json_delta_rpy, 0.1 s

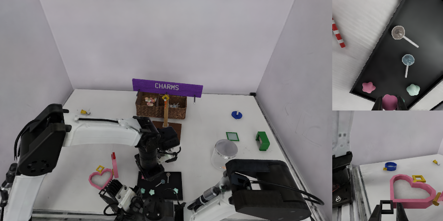R 78 155 141, 42 91 -4, 91 -42 4, 16. L 192 40 50, 0 -1 -100, -85 -53 0, 16. Camera -163 -11 691, 75 0 -67, 2 -100 2

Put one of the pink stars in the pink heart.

{"right": {"grip": 0.04}, "left": {"position": {"x": 13.6, "y": 9.2, "z": 13.7}, "rotation": {"roll": -0.7, "pitch": -0.5, "yaw": 1.9}, "grip": 0.12}}
